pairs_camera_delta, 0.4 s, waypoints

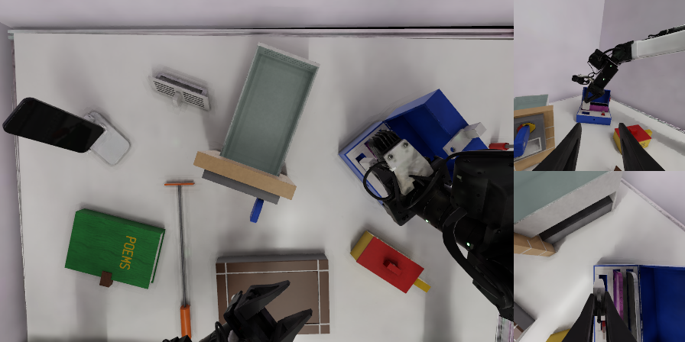R 215 -4 471, -31 -43 85, 76 -65 -5, 14. L 54 196 403, 75 -62 -23, 63 78 -7, 49. Camera 599, -2 8 -100

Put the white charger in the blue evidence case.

R: position x=+6 y=-4 z=+3 rotation rx=+0.4 ry=+0.6 rz=+0.3 grip=-14 | L: position x=+0 y=-1 z=+2 rotation rx=-0.3 ry=-0.1 rz=-0.1 grip=-1
